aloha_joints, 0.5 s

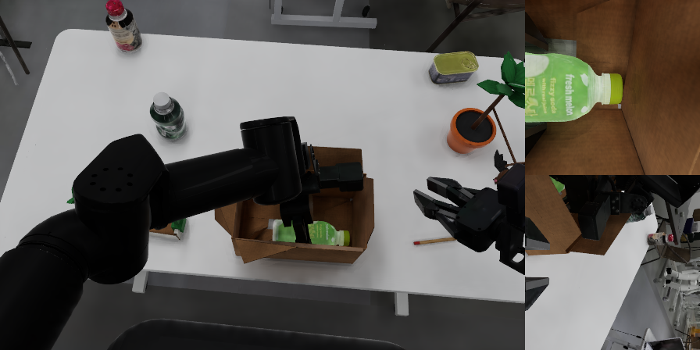R joints -14 -76 45 -110 -55 4 15, 438 -233 211, 55 67 -50, 77 -64 0, 27. L joints -61 0 -94 -49 33 45 -57, 383 -50 34, -37 -31 -88, -91 -8 41, 68. Camera 140 4 896, 39 6 -92, 15 -99 0
[-1.056, 0.005, -1.644, -0.860, 0.577, 0.787, -0.987, 0.64, -0.238, -1.320, 0.781, -1.916, -0.963, 0.066, 0.266, 0.26]

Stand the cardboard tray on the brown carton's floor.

[-1.229, 0.198, -1.563, -1.280, 0.677, 1.062, -0.992, 0.63, -0.238, -1.320, 0.781, -1.916, -0.963, 0.066, 0.266, 0.25]
